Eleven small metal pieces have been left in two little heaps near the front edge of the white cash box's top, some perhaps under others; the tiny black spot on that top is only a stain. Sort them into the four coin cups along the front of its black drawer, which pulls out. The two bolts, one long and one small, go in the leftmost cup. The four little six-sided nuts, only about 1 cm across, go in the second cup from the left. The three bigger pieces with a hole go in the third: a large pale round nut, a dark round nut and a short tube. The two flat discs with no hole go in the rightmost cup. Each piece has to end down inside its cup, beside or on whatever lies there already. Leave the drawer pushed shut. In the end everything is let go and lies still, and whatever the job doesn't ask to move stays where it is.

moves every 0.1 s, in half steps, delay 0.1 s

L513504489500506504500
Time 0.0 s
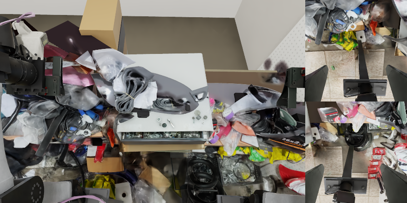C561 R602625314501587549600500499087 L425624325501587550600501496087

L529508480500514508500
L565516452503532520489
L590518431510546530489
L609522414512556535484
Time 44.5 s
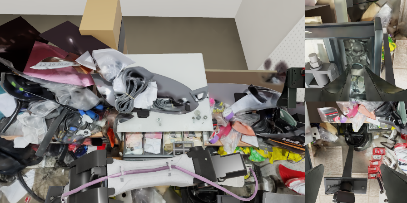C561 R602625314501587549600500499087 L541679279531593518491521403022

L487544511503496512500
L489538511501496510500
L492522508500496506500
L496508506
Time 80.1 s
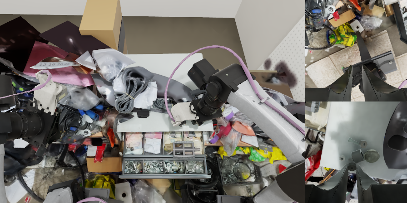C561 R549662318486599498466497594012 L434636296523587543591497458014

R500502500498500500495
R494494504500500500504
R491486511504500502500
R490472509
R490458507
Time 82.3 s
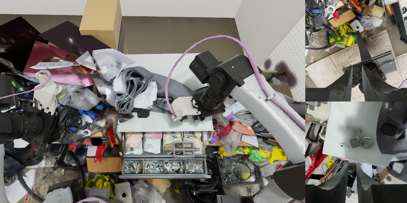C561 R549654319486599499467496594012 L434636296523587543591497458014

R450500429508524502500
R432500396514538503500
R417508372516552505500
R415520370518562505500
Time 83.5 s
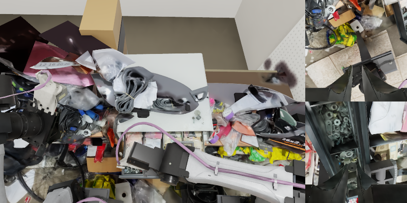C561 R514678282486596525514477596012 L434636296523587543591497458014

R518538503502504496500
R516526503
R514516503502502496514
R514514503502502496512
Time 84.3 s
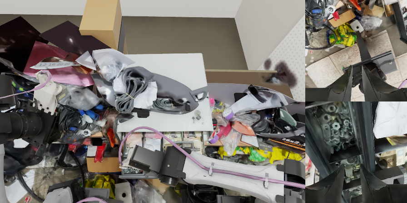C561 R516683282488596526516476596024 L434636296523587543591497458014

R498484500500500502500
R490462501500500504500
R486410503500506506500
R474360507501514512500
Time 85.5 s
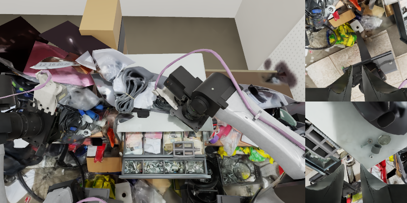C561 R538653311496597522564485576024 L434636296523587543591497458014

R518510539493508510500
R503516518497500510500
R492508504499494510500
R498504494496494506500
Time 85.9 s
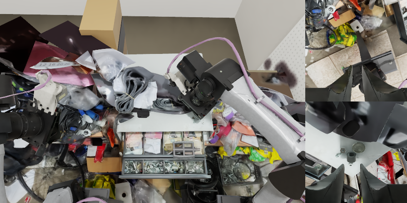C561 R542656319495598520571489570024 L434636296523587543591497458014

R498492496498494506500
R498492498500496506500
R498492498500496506500
R500492498500496506500
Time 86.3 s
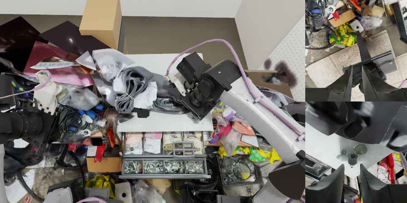C561 R542657318494598519570490571024 L434636296523587543591497458014

R500490496
R500490498
R500490498
R500490498
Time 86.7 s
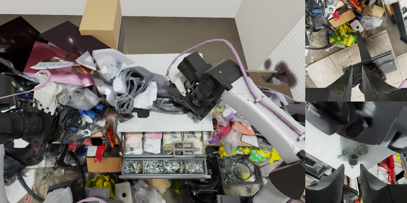C561 R542657318492598518569492572024 L434636296523587543591497458014

R500494500
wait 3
R502508500498500498500
R506516500496500496500
R506524500
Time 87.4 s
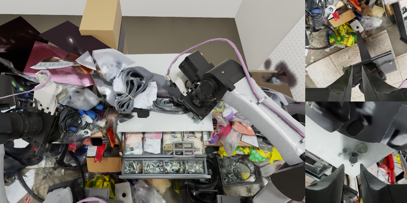C561 R542656318491598519569492572024 L434636296523587543591497458014

R504528502
R502526502
R500524500
R500518502500500500500
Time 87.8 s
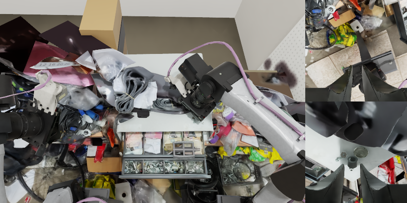C561 R542659318492598518569492572024 L434636296523587543591497458014

R498512502
R498504502502500500494
R500502500500500500494
R500502500500500500489
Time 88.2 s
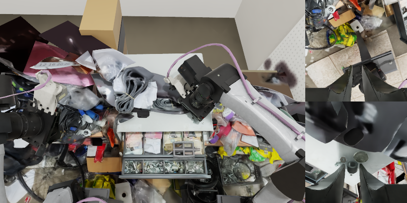C561 R542661319492598519569492572020 L434636296523587543591497458014

R502502498500500500490
R502502498500500500491
R502502498500500498494
R500502500500500498494
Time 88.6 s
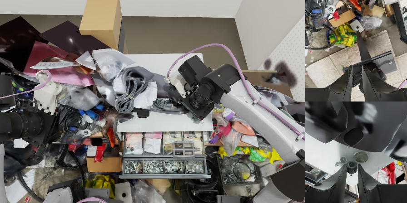C561 R542661319491598519569492572017 L434636296523587543591497458014

R498494502500500500504
R494488506502500502500
R494478506
R492470506
R494464504
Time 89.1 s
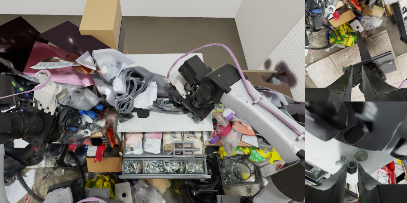C561 R542660318492598518569492572017 L434636296523587543591497458014

R494468502502500500500
R496480502
R492486506
R490492507
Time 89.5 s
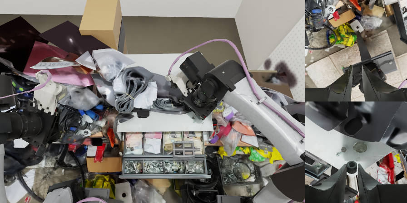C561 R543656318492598518569492572017 L434636296523587543591497458014

R492492506
R492492506
R492492506
R492496506
R496502504
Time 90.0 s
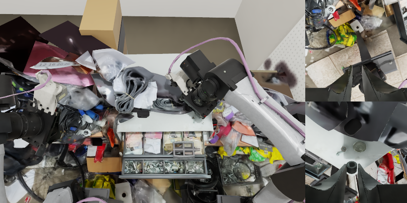C561 R542655319491598520569492572017 L434636296523587543591497458014

R498506502
R500506502
hold
hold
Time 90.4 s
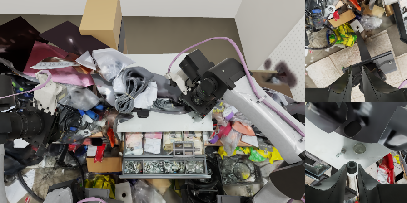C561 R542655319491598519569492572017 L434636296523587543591497458014

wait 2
R491498484498494500500
R482498467496486500500
R460500426490466501500
R440502387486448501500
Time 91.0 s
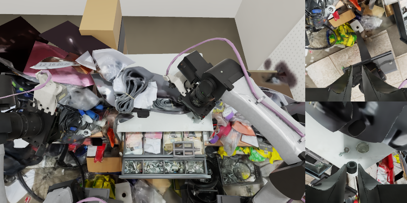C561 R540656317492598518567492574017 L434636296523587543591497458014

R426514360484438501500
R422522348482436503500
R422532350480436503500
R420542356480436503500
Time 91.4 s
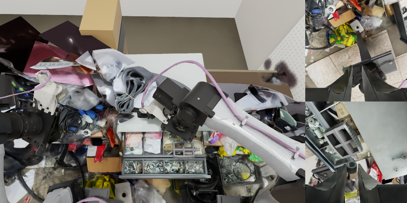C561 R527658296490599507540498592017 L434636296523587543591497458014

R438570389484450503500
R459602418486464501500
R491610452488482495500
R511602473490490493500
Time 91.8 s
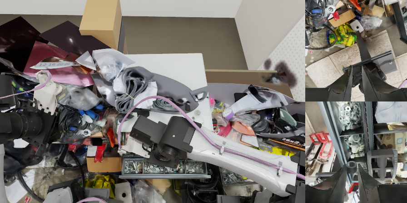C561 R515669281486599499515503599017 L434636296523587543591497458014

R515576485492494494500
R515560487494496496500
R513538487494496498500
R513526487494496496500
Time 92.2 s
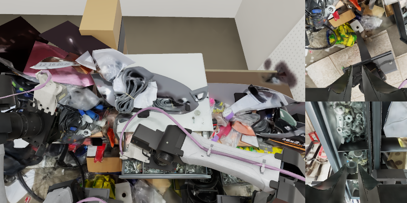C561 R516680280487599497513505599016 L434636296523587543591497458014

R509518487494496498514
R509516487494496498508
R509516489494496498500
R509516489494496498500
